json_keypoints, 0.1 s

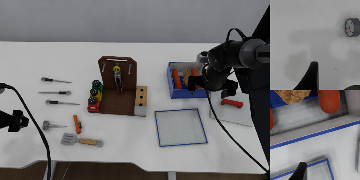R 364 -256 100, 14 -15 -98, -22 -97 12, 92. L 216 347 158, 34 -1 -94, -1 -100 1, 80. Camera 9 -10 634, 56 1 -83, 2 -100 0
{"right": {"points": [347.5, -237.5, 217.5, 376.5, -201.4, 93.3, 352.2, -310.2, 106.8]}, "left": {"points": [174.2, 348.7, 271.0, 214.9, 297.7, 158.7, 216.3, 397.3, 158.1]}}

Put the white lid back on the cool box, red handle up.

{"right": {"points": [345.5, -320.5, 218.7, 373.6, -273.5, 97.8, 350.0, -384.4, 102.4]}, "left": {"points": [174.3, 348.9, 271.0, 214.9, 297.5, 158.8, 216.3, 397.4, 158.0]}}
